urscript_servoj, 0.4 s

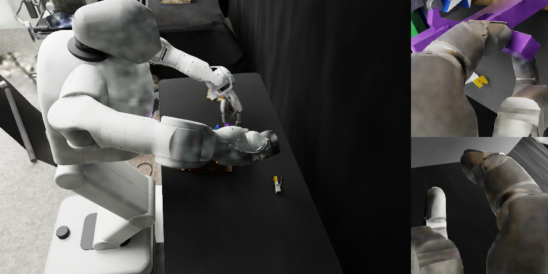R joints 114 -27 -53 76 -33 -13 3, 556 -64 192, -5 60 -80, -99 9 13, 25, tips -46 -78 197, -43 -110 197, -24 -78 97, -5 -82 91, 16 -87 80. L joints 54 -33 31 63 -87 29 -1, 480 134 89, -34 -56 -75, 90 4 -43, 9, tips -40 86 192, -41 103 193, -25 77 99, -5 79 94, 14 83 85. Camera 259 -829 1058, 8 68 -73, 99 -12 0
servoj([1.9977, -0.4729, -0.9315, 1.3341, -0.5748, -0.2245, 0.0479]) # right
rq_move(185) # right
set_thumb([-0.046, -0.078, 0.197]) # right
set_index([-0.043, -0.110, 0.197]) # right
set_middle([-0.024, -0.078, 0.097]) # right
set_ring([-0.005, -0.082, 0.091]) # right
set_little([0.016, -0.087, 0.080]) # right
servoj([0.9342, -0.5767, 0.5431, 1.1033, -1.5271, 0.5123, -0.0103]) # left
rq_move(230) # left
set_thumb([-0.040, 0.086, 0.192]) # left
set_index([-0.041, 0.103, 0.193]) # left
set_middle([-0.025, 0.077, 0.099]) # left
set_ring([-0.005, 0.079, 0.094]) # left
set_little([0.014, 0.083, 0.085]) # left

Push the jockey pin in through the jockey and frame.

servoj([1.9846, -0.4969, -0.9429, 1.2891, -0.5958, -0.2216, 0.1039]) # right
rq_move(178) # right
set_thumb([-0.045, -0.078, 0.197]) # right
rq_move(255) # left
set_thumb([-0.041, 0.085, 0.192]) # left
set_index([-0.041, 0.103, 0.192]) # left
